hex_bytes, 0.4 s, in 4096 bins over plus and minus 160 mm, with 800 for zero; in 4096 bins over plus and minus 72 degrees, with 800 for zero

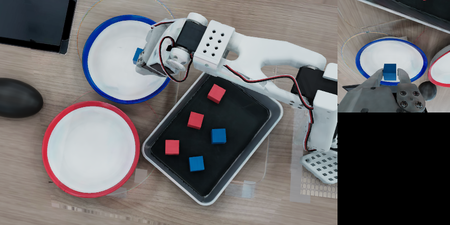R -37 600 194, -36 92 17, -37 3 -93, 19. Camera 666, 0 98 20, 100 0 0

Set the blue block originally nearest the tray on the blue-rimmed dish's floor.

79E7FD99B80380F80AF10
